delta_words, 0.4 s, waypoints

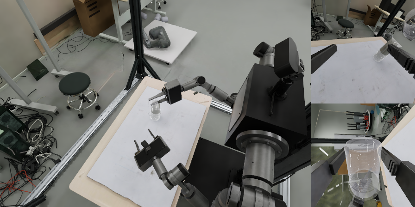R -21 801 628, -92 20 -35, 17 98 11, 52. L -68 860 440, -38 38 85, 78 -36 51, 88. Camera 1111, 0 79 61, 100 0 0

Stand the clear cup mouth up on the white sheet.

R left 2 up 1 near 11 tipnear 29 cw 7 tipright 11 close 3 L right 43 up 48 away 44 tipaway 18 cw 7 tipleft 9 close 8
